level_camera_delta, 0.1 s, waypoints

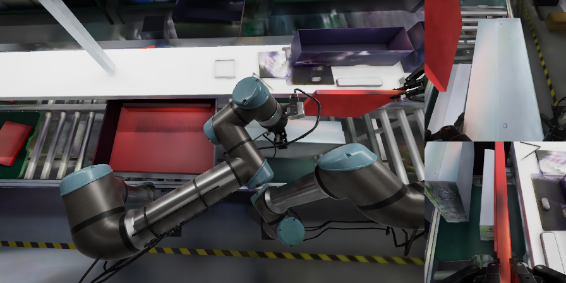R 598 535 325, -43 89 12, 7 -10 99, 14. L 240 599 214, 56 83 -4, -5 -1 -100, 86. Camera 1039, -5 95 29, 100 5 0

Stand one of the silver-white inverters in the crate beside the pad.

R500500500501500500487 L492460501502503497460
